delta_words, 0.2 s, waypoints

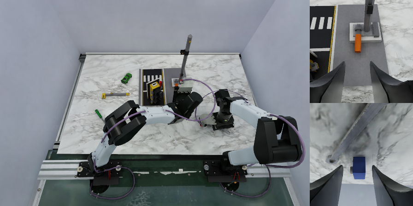R 390 815 335, 18 98 3, -13 -1 99, 45. L 135 731 482, -1 26 97, 100 -2 1, 38. Camera 840, 0 87 49, 100 0 0

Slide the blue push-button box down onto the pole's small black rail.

R right 2 up 3 away 2 tipaway 1 ccw 1 close 44 L right 0 open 1
